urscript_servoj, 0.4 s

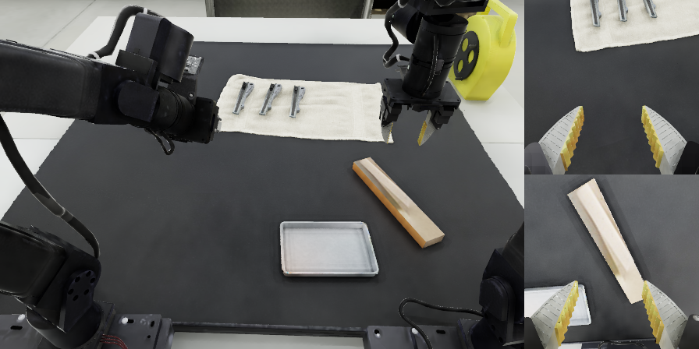R joints 12 100 79 -70 -1 13, 308 -202 142, -1 0 -100, -3 -100 0, 51. L joints -23 67 34 -9 -8 -7, 313 144 155, 72 -19 -67, -25 -97 0, 48. Camera -185 19 509, 73 3 -69, 4 -100 0
servoj([0.2151, 1.7394, 1.3733, -1.2178, -0.0091, 0.2291]) # right
rq_move(108) # right
servoj([-0.3950, 1.1735, 0.5867, -0.1629, -0.1357, -0.1260]) # left
rq_move(117) # left

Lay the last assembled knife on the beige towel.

rq_move(104) # right
servoj([-0.3897, 1.1646, 0.5879, -0.1512, -0.1434, -0.1184]) # left
rq_move(115) # left
